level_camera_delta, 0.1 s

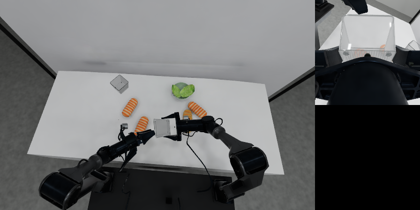R 50 817 220, -91 41 5, -10 -34 94, 86. L -24 758 178, 87 9 48, -26 92 31, 45. Camera 1047, 1 92 39, 100 -1 0

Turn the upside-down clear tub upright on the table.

R497489497500500504489 L499503501500500501499
